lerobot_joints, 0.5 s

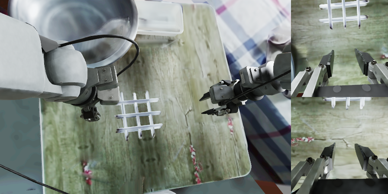R joints 53 47 -129 112 54 -13 -22, 334 -181 117, -2 26 -97, 100 9 0, 40. L joints -49 -53 125 -115 -69 18 9, 331 135 110, 2 -26 -97, -100 -8 0, 40. Camera 151 197 848, 27 -26 -93, -7 -97 25
{"right_j1.pos": 53.4, "right_j2.pos": 47.2, "right_j3.pos": -129.5, "right_j4.pos": 112.1, "right_j5.pos": 54.3, "right_j6.pos": -12.8, "right_j7.pos": -21.7, "right_grip.pos": 39, "left_j1.pos": -49.2, "left_j2.pos": -52.9, "left_j3.pos": 124.7, "left_j4.pos": -115.3, "left_j5.pos": -68.9, "left_j6.pos": 18.2, "left_j7.pos": 8.9, "left_grip.pos": 40}

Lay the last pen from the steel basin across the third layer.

{"right_j1.pos": 53.4, "right_j2.pos": 47.2, "right_j3.pos": -129.5, "right_j4.pos": 112.1, "right_j5.pos": 54.3, "right_j6.pos": -12.7, "right_j7.pos": -21.7, "right_grip.pos": 40, "left_j1.pos": -50.9, "left_j2.pos": -49.9, "left_j3.pos": 126.0, "left_j4.pos": -115.8, "left_j5.pos": -66.2, "left_j6.pos": 18.2, "left_j7.pos": 11.1, "left_grip.pos": 40}
